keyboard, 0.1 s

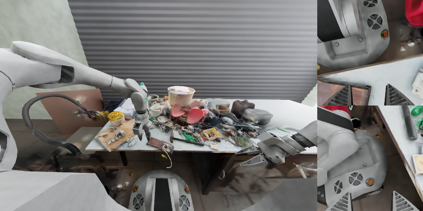R 483 514 315, -55 82 17, 29 0 96, 56. L -94 504 449, 1 100 6, -98 0 22, 48. Base. Camera 598, 0 46 89, 100 -1 0

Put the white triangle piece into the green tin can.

L> x1 B 5 0 0.0
